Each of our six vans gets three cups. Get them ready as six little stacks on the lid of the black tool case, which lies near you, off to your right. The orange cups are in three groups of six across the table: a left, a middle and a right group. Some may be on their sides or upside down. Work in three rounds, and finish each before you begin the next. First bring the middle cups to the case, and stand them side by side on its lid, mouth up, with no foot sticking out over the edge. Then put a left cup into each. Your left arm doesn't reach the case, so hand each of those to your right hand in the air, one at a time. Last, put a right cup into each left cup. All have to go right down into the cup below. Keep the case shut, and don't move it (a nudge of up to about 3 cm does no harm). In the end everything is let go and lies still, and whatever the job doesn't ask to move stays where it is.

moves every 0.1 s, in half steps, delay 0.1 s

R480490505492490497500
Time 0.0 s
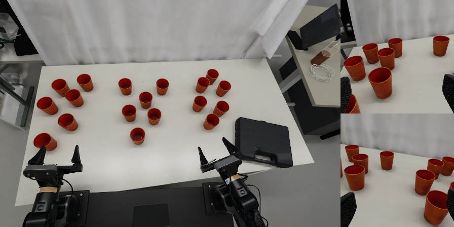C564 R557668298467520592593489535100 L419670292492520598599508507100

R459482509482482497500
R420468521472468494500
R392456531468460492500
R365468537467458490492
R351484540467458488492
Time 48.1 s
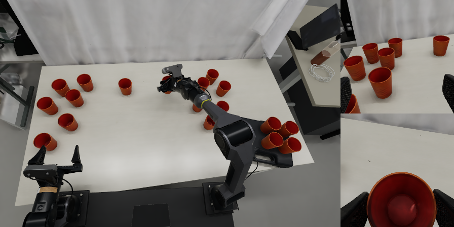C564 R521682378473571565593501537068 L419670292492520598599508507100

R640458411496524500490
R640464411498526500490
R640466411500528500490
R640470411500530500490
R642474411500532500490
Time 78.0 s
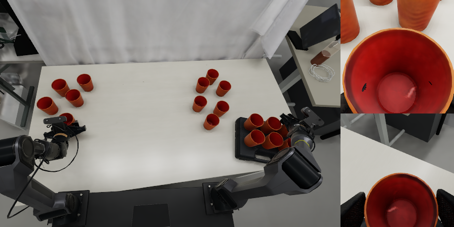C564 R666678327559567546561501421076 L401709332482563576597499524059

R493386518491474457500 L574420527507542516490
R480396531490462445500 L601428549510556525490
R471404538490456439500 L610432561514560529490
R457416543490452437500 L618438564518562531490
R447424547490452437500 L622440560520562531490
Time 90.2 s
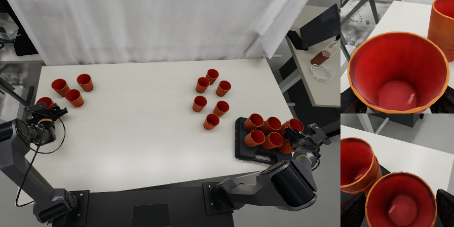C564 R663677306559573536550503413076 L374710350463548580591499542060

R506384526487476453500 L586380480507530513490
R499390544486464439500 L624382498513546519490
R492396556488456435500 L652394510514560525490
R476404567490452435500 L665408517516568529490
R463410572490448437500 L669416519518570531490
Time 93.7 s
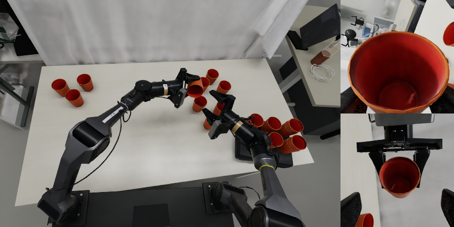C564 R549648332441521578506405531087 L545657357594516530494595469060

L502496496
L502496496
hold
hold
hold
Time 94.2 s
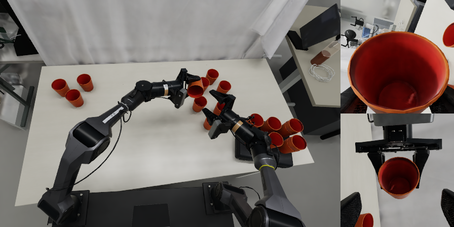C564 R549648332441521578507405531087 L545657357594516530494595469060

hold
R485506521498500502500
R467512540
R458516555
R460518559498502498500
R464514552
R469512544
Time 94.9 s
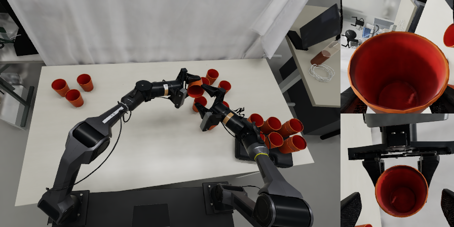C564 R541651342440523577508406534087 L545656357594516530494595469060

R476508534
R482506527
R491504515
R496502506
R498500502502498498460
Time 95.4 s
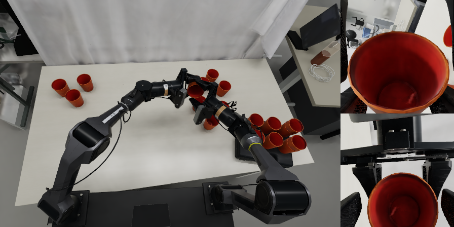C564 R537653347441523577508406534087 L545656357594516530494595469060

R498498500502498498460
R498498500502498498460
R498500498502498498460
R498500498502498498460
R498500498502498498460
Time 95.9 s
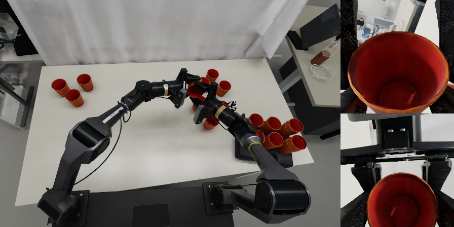C564 R537653347441523577508406534067 L545656357594516530494595469060

L500500500500500500524
L500500500500500500524
L500500500500500500519
hold
hold
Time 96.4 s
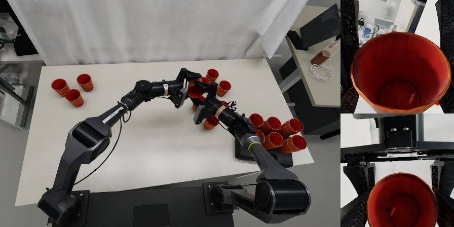C564 R537653347441523577506406533067 L545656357594516530494595469082

hold
hold
R532496496496514506490 L472500492
R567492494491528509490 L443498484498500500500
R609486493489548517490 L401506485486492493500
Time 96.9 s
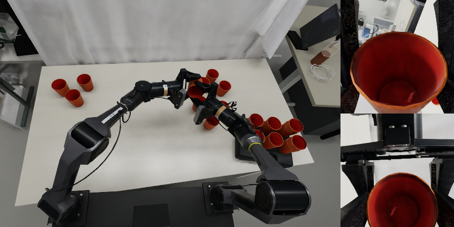C564 R540653347443523579510407534067 L543656355594517530493595468082

R637484493485562521490 L366512497475482486500
R645484490484568525490 L347524512461470479500
R645484488484572529490 L342532518456464475500
R641486487486572531490 L346536518454458471500
R637488485488572533490 L348538518456456469500
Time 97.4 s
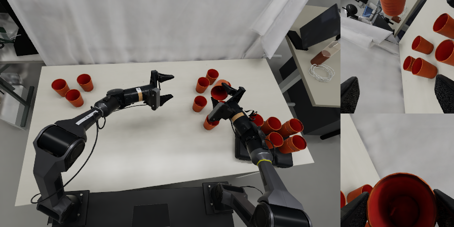C564 R567648346478525594540414532067 L513661356588516545513582445082

R633492483490572535490 L351540514458454469500
R630492481490572535490 L351540512460454467500
R626494478491570538490 L351542508460450467500
R624490478493570540490 L353544506462448465500
R620490476495568542490 L354546500464446466500
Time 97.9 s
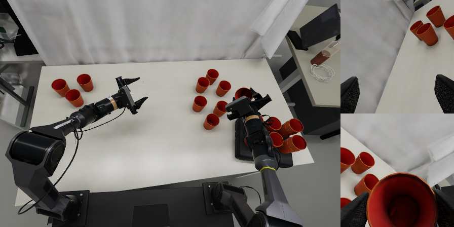C564 R592648343518532593571430511067 L482671358570518569549557434082

R616492476495566542490 L354546496466446466500
R612500475497564542490 L354548490468444466500
R610508475497564544490 L355550486470442468500
R606510473497562546490 L355552480472440470500
R604510471497560548490 L355554474474440470500
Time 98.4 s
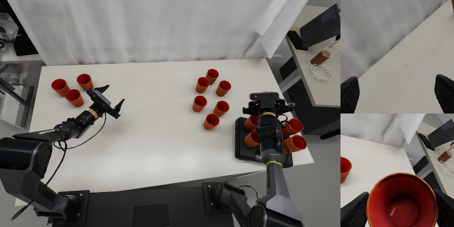C564 R615648339545544578586454476067 L452682356542526587582529451082

R598514470499560548490 L356554466476438470500
R592516472501558548490 L356554460476436472500
R590518470501558548490 L359554455478436474500
R588516470503558548490 L359556449478434476500
R578528471505556548490 L365564457477438480500
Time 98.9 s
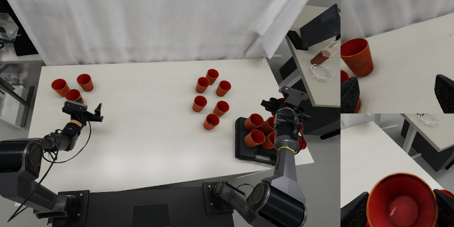C564 R635651335556561557579484440067 L423694348507538592599507489082

R572538473505552546490 L372570467479440483500
R547554479504536532490 L408566498485460489500
R527564486501522520490 L442560522488476493500
R511544493499510510490 L470534524496490498500
R506522496 L485516515
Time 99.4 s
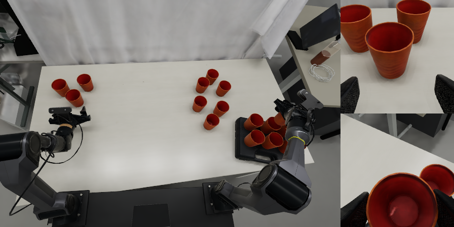C564 R644661331553572544563502422067 L406704348487547587599499515082

R506504496 L490510503
R504498496 L492506501
R502498496 L492504501
R502498496 L492504501
R502500496 L492502501
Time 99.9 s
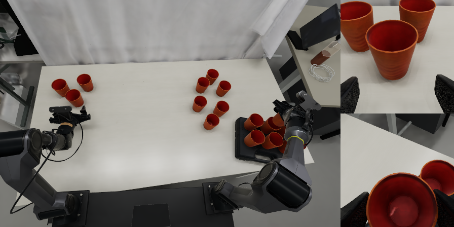C564 R645662331553572544562502422067 L406705348486547587599499516082

L494500502
hold
hold
hold
hold
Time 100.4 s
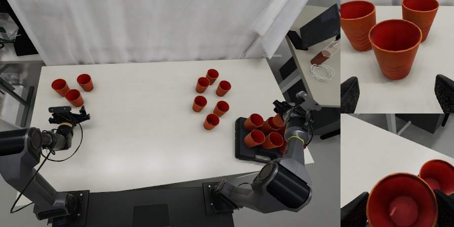C564 R645662331553572544562501422067 L405705348486547587599499517082

hold
R500524502504500502490 L497508522
R500550502506500504490 L491518546
R500568502506500506490 L488524559
R500574504506502506490 L488530559
R500566504504502504490 L491532549
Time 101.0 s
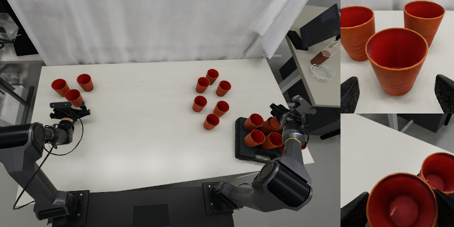C564 R645671331552572546563504423067 L403708357485545588599499517082

R502558504 L493532542494500500500
R502544504 L496528530494500500500
R502536502 L497524522
R500522502 L499518510
R500512500 L502512502
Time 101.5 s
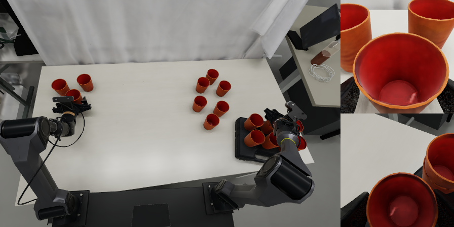C564 R645680331552572546563505422067 L402712365485545588598499517082

R500508500500502502514 L502508496496502500460
R500506500500502502510 L502508496496502500460
R500506500500502502507 L502508496496500500460
R500508500 L504508496496502500460
R500506500 L504508496496502500460
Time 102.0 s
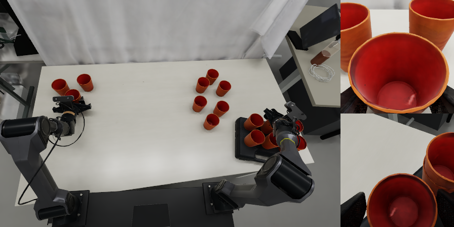C564 R645680331552572546562505422077 L401712365485545588598499517060

R500506500 L504506496496502498460
R500468502500500498500 L509480489496502500490
R500432502500498496500 L517454481498506500490
R499400514502484474500 L559430492506522506490
R496382526505468456500 L597414512515540513490
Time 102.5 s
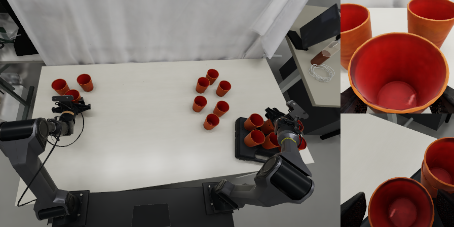C564 R646673331554570547564503423077 L403708363487547587599500515060

R486390537506456444500 L634420529523554520490
R479396547506448438500 L654430536525562522490
R461406549506444438500 L660430537530564524490
R447416547504444440500 L660420537534564524490
R431424544504444440500 L662418531538564525490
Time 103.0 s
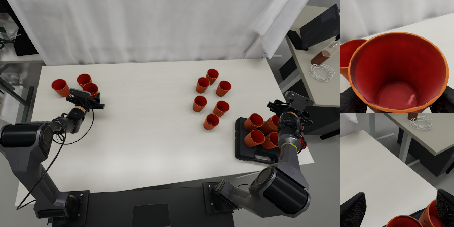C564 R641654339557546569582477448077 L432696369518536591596514475060

R423426541506444440500 L665422523536562524490
R409434536506444440507 L666426513538562525490
R400438531508442440507 L666430507538560525490
R388446523508440442507 L665430497538558525490
R379452518506438446500 L665430491538558525490
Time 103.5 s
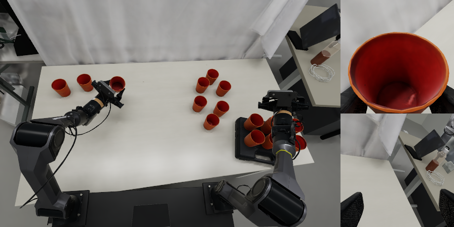C564 R624643346538524590581445480085 L464685373551524583573539444060

R367462507505436448500 L663430485540556525490
R362470501505436450500 L662434479540556527490
R356482488507436452500 L660438473540552527490
R353490478507434452500 L656440468540550527490
R352500464507434454500 L655442464540548525490
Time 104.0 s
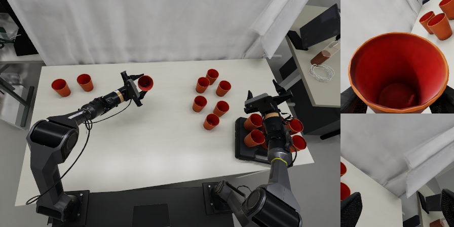C564 R596639346500514599559420511086 L497672370576516563539567437060

R351506454505432456500 L653442460540548525490
R352516442505432458500 L653442456542544525490
R352524432505430460500 L651442454543542523490
R354534432504432464500 L643446453541538521490
R356540436504434468500 L637450455537536518490
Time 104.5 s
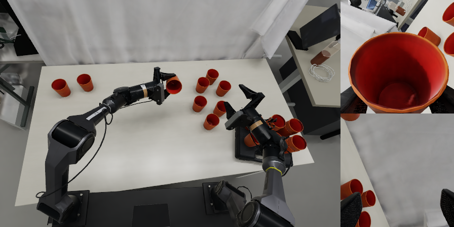C564 R566643334457517588523407529086 L529662363590515541506589454060

R386534472503454478500 L609460461529528514490
R415526506503474488500 L586466468523522510490
R457514519502492494500 L549478479512512505490
R489506519 L525486488504506500490
R503500512 L509490493
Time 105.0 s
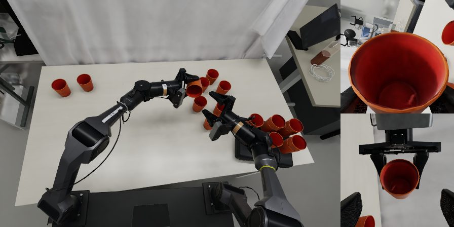C564 R549649331439522576505405532086 L545657357594517530493595469060

R503498508 L504490496
R503498508 L504488496
R503498508 L504488494
R504498506 L504490494
R504498504 L504492496
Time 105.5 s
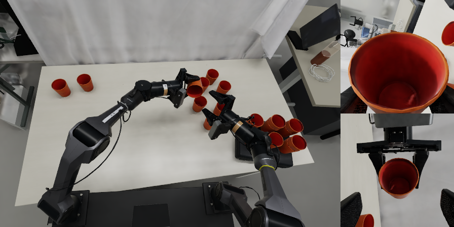C564 R549648332441522578506405531086 L545657357594517530493595468060

L504492496
L502494496
L502496496
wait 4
R485506521
R469512542498498502500
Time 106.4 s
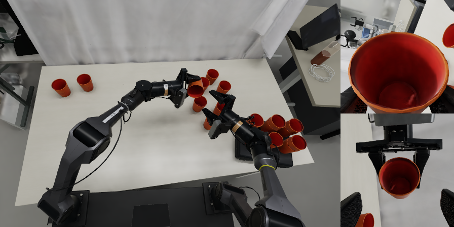C564 R548649333441522577507405532086 L546657357594516530494595468060

R458514555
R458514559
R460512551
R465510546
R474506534
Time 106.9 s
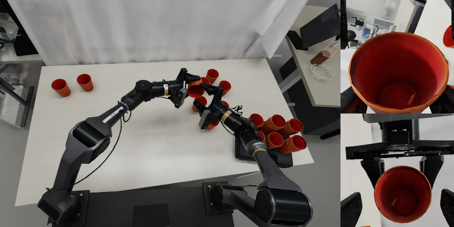C564 R540653344440523577507406533086 L546656357594516530494595468060

R478502527
R487500513
R492498505
R496496500502500500460
R496496500502500500460
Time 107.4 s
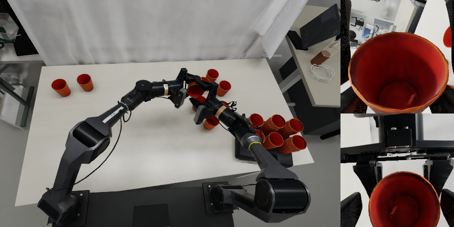C564 R538654348441523577507406533072 L546656357594516530494595468060

R498496498502498500460
R496498498500498500460
R496498498500498500460
R498498498500498500460
L500500500500500500524
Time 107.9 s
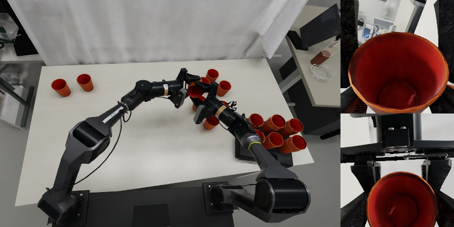C564 R538653348441522577507406533067 L545656357594516530494595468060

L500500500500500500524
L500500500500500500519
hold
hold
hold
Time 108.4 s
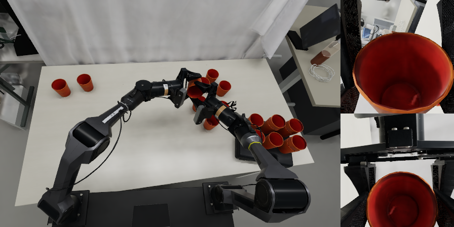C564 R537653347440523577507406533067 L545656357594516530494595469083

hold
R532492500500514504490 L468500494
R566488502497528508490 L437498486498498500500
R612482501493550514490 L392502493488488495500
R644482502489564517490 L355508514479476489500
R658484499486572523490 L335518535467464482500
R661488493486574525490 L331528545461456477500
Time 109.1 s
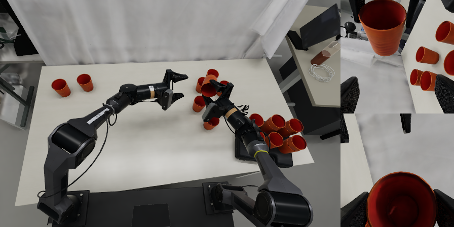C564 R557648348464521591524408531067 L525657356591516537502590457083

R657492484488576529490 L335532545460452473500
R654494478488576531490 L335534543462450471500
R650498470490574533490 L335536537464450470500
R645500464490574535490 L335538535464448470500
R639502457491572538490 L334542529464446470500
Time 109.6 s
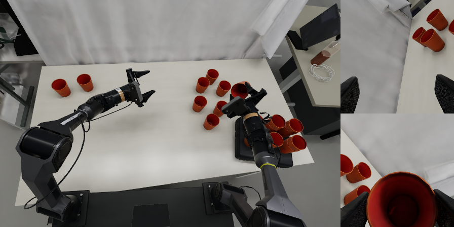C564 R588645346508525597555418516067 L490665364575515565537571440083

R633502455491570540490 L334544525466446468500
R626504448493566542490 L333548517466444466500
R618506444495566542490 L333550513468442466500
R610510439497564544490 L333552505470440466500
R605512435499564544490 L334554499472440466500
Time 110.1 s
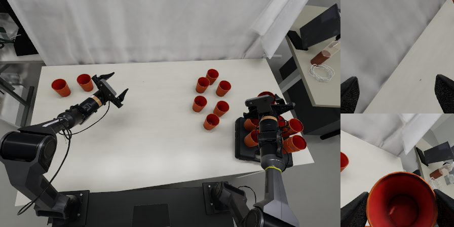C564 R613646337543536583577437488067 L456676368547521586574545449083

R595516432501562548490 L334556491474438466500
R587520432501560550490 L335558483474436466500
R577526433502556554490 L335560475476436466500
R568530434502554554490 L336564469476436468500
R556532438504550554490 L336570459476434468500
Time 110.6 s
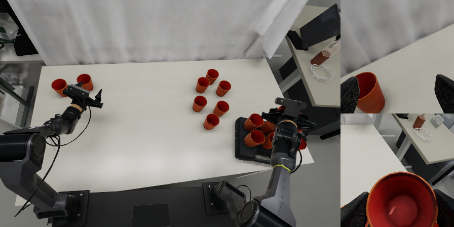C564 R632648324559552562581466451067 L422686365511530595597518483083

R548532439506550557490 L339576451474434468500
R536540444508546555490 L348584460476436470500
R528548448510544555490 L356588470478440474500
R514564465507530541490 L396576501483460483500
R505574480504518526490 L430558531491478489500
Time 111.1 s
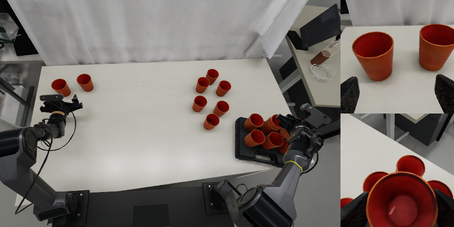C564 R642654312556569547567497425067 L392701358477545586597500525083

R499556490501508514490 L464534532496492496500
R498534496500504506490 L483520517
R500514498 L492512503
R500508498 L496510500
R498510498 L496508500
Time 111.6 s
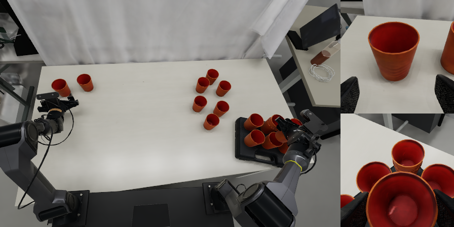C564 R642660312554571546564501423067 L388704362475546585596499528083

R498512498 L496508500
R498508498 L496506502
R498506500 L496504500
L496502500
hold
